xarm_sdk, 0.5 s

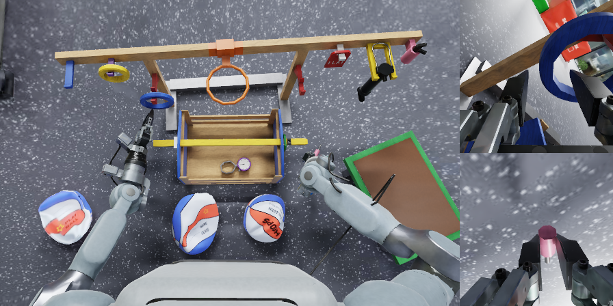R 426 -328 55, 44 -24 -87, 52 86 2, 16. L 530 269 226, 98 -16 -12, 3 -50 87, 39. Camera 155 -8 1213, 24 1 -97, 0 -100 -1
right.set_servo_cartesian([425.7, -328.2, 54.7, 178.6, 29.9, 148.2])
right.set_gripper_position(130)
left.set_servo_cartesian([529.7, 268.5, 226.1, 98.1, -29.0, 76.6])
left.set_gripper_position(329)

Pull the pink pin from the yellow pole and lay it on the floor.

right.set_servo_cartesian([430.3, -331.3, 30.6, 179.5, 30.2, 149.4])
right.set_gripper_position(0)
left.set_servo_cartesian([529.5, 268.6, 226.1, 98.2, -29.0, 76.6])
left.set_gripper_position(336)
